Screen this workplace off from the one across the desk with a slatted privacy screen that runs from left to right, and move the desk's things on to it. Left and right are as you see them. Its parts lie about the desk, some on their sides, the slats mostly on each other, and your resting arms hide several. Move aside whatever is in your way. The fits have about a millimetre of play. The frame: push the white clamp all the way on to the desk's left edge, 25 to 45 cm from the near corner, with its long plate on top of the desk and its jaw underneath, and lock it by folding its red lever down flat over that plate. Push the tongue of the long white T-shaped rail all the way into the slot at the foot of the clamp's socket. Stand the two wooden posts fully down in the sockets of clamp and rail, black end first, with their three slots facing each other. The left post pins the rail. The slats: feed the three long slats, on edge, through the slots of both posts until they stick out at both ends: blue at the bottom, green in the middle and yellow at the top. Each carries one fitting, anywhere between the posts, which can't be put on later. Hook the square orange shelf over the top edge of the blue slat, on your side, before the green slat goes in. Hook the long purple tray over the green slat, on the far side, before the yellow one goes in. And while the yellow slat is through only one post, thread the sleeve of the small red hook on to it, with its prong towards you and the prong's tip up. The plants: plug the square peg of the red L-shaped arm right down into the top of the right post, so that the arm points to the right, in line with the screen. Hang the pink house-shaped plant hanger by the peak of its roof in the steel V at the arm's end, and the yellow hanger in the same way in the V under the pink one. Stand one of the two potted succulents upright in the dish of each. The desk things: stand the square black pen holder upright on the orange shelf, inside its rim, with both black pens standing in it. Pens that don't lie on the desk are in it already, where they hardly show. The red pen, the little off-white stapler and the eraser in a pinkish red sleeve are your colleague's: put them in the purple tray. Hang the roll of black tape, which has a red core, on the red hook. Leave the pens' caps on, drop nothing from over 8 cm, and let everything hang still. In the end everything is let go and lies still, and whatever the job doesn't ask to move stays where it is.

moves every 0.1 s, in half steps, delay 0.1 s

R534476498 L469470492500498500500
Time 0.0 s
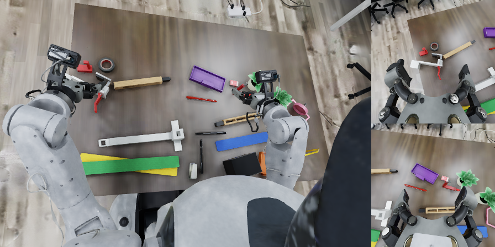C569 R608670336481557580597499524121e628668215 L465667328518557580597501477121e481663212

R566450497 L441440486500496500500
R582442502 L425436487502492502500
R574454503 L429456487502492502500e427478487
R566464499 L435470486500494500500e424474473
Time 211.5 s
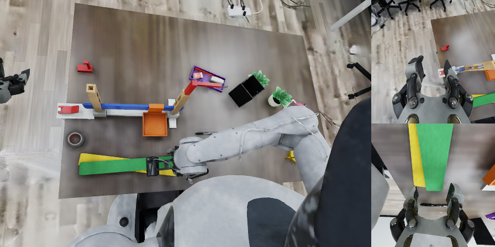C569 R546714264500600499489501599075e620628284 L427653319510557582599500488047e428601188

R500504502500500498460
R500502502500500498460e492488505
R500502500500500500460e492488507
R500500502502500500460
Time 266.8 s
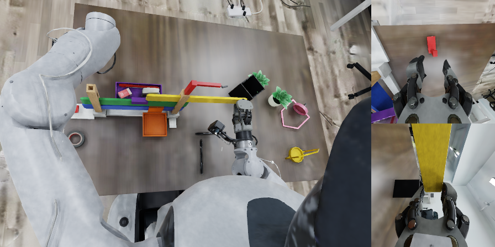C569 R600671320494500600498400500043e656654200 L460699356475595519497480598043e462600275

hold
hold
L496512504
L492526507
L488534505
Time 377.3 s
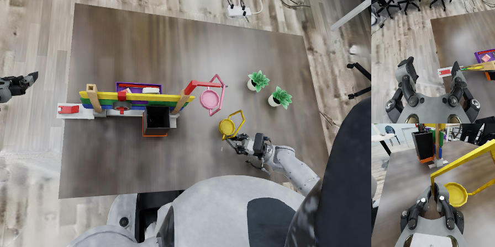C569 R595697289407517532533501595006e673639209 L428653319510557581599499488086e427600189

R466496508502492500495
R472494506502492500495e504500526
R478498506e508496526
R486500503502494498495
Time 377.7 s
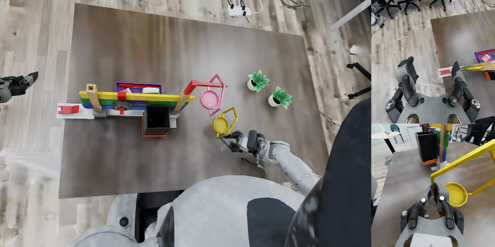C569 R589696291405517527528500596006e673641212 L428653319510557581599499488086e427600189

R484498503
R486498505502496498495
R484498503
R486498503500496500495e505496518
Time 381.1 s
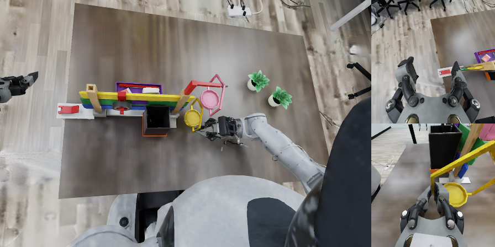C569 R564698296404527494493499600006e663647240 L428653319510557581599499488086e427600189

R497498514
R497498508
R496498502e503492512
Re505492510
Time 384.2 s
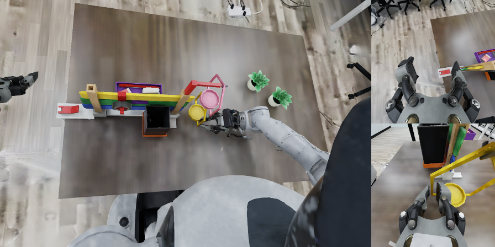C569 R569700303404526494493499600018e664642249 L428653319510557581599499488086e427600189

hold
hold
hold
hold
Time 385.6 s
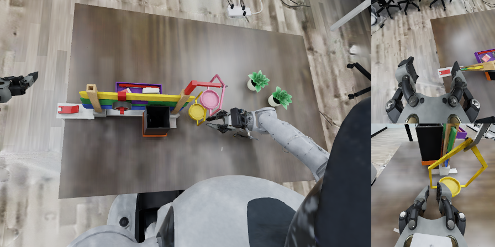C569 R581699307404527505505499600018e669638245 L428653319510557581599499488086e427600189

R546504525500524498500
R553502536500534502500
R565508540500538500540
R565508538500538498540
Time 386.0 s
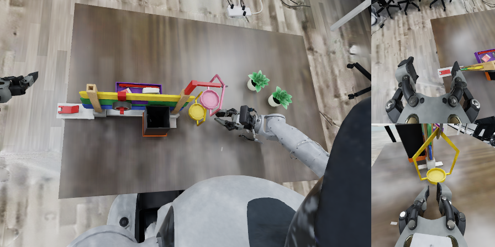C569 R590700314407526525526499597031e673636241 L428653319510557581599499488086e427600189

R563506540500538500540
R563506538498538500540
R563508538498538500529e510500465
R561506538500538500515e506504466
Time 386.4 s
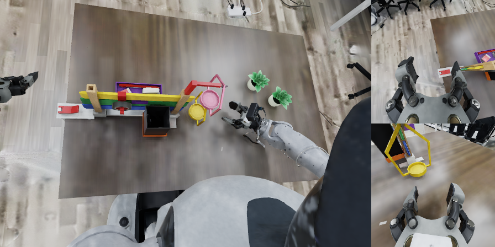C569 R605702324420527553555498584089e676634235 L428653319510557581599499488086e427600189

R561506540500540500500
R559506536500538500500
R561504538500536500500
R561504540500538502500
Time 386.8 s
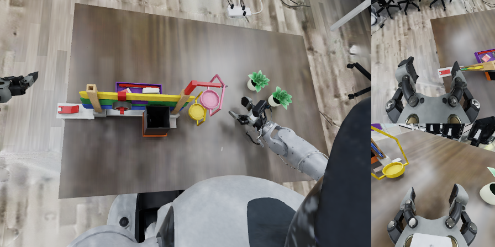C569 R618703333438527574576498565091e676635230 L428653319510557581599499488086e427600189

R561504542500538502500e492518478
R557506538500538500500e488524479
R559506540500540502500
R555504540500538502500
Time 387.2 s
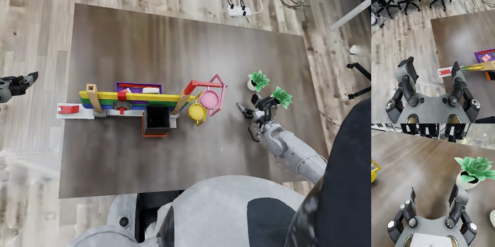C569 R629705340458527587590498544091e675638228 L428653319510557581599499488086e427600189

R551502539500534502500
R542502533502528502500
R536502526502524502500e479526493
R519500517500514502500e485518493
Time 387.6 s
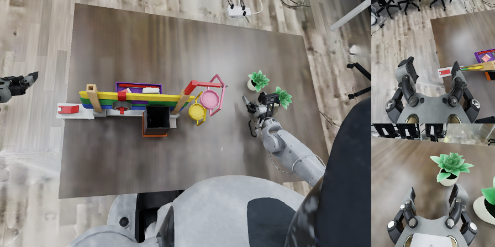C569 R639706347478527594597498523091e672642227 L428653319510557581599499488086e427600189

R515500513500512502500
R519500515500512500500
R519500515500512502500
R517496513502510502500
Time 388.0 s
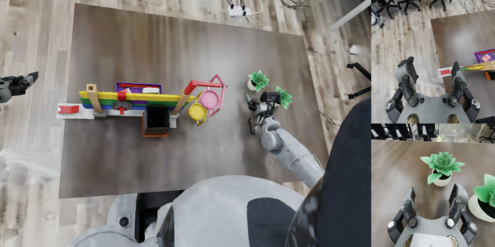C569 R643706349485527595599498516091e670644227 L428653319510557581599499488086e427600189

R513498511502510500500
R511496511502508500500
R511496511500508502500
R515498513500508502500
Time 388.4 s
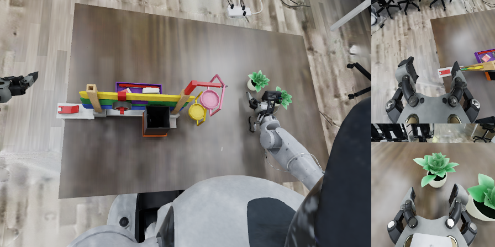C569 R645707350491527596599498510091e669645227 L428653319510557581599499488086e427600189

R509496509
R502496506
R500496504
R500496504
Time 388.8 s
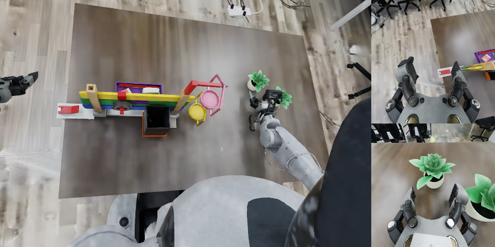C569 R646706351493527596600498508091e668646229 L428653319510557581599499488086e427600189

R502496502
R500496502
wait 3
R500504522
R499510542
R497510546
R495508542
R496506526
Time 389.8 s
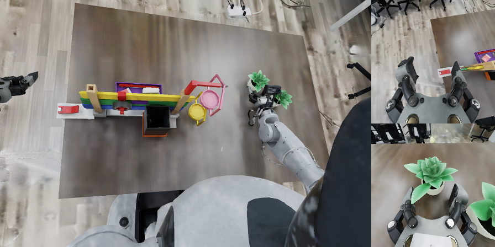C569 R646709360493527596600498508091e664649233 L428653319510557581599499488086e427600189

R497502514
R498502504500500500460
R498502502500500500460
R498502500500500500460
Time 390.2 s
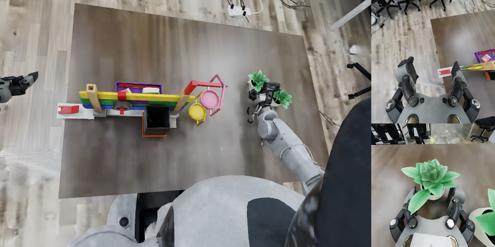C569 R646709361493526596600499508059e663650235 L428653319510557581599499488086e427600189

R500502500500500498460
R498502500500500498460
R498500500500500500460
R498500500500500500460
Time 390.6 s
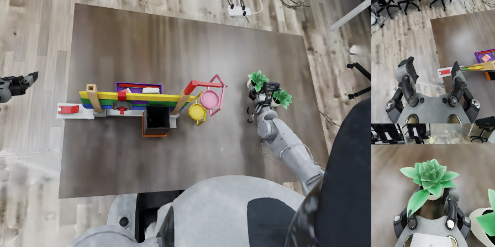C569 R646709361493526596600498507053e663649235 L428653319510557581599499488086e427600189

R498486500
R498472500
R502450500
R504438500e523484478
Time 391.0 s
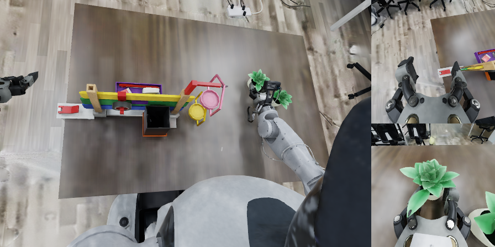C569 R645703361493527596600498507053e665648233 L428653319510557581599499488086e427600189

R502458500e511494483
R502484500
hold
hold
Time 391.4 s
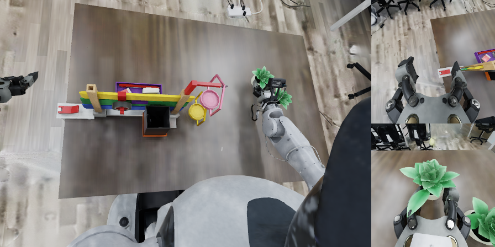C569 R646699361493527596600498507053e667646231 L428653319510557581599499488086e427600189

hold
R479496483500484500490
R455496465500466500490
R451500455500460498490
R453502453500462498490
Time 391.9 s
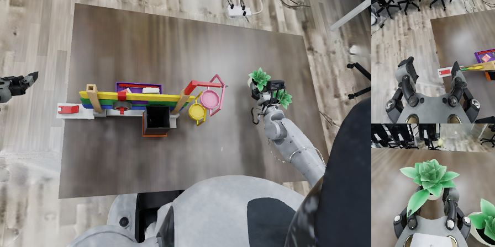C569 R637698354472526592595499530053e670643230 L428653319510557581599499488086e427600189

R451500453500462498490
R451500455500462498490
R451498455500462500490e508492493
R451498457500462500490e504496496
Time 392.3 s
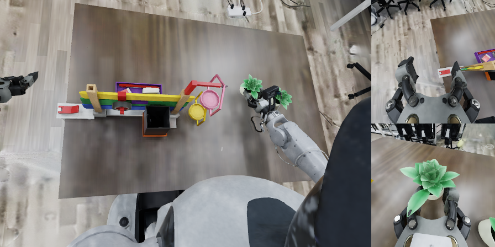C569 R626698346449527582585498553053e673640229 L428653319510557581599499488086e427600189

R455498459500462500490
R453498459500462500490
R455496461500464498490
R451496459500462498490
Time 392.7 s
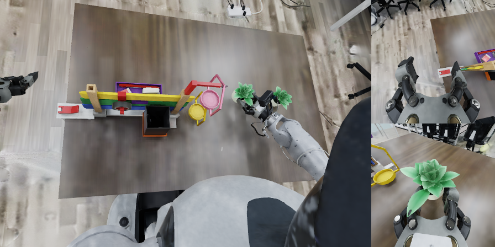C569 R615698337428527564566498575053e673639231 L428653319510557581599499488086e427600189

R451496459500462500490e491510515
R453496461500462502490e487512517
R449494463502464502490
R449494463502464500490
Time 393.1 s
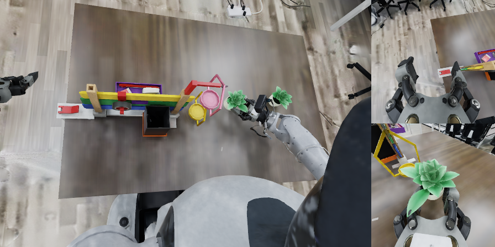C569 R604698326412528538539498592053e672640234 L428653319510557581599499488086e427600189

R469496480500478502490
R473496484500482502490
R468498476500478500490
R464496476500476502490e496492532
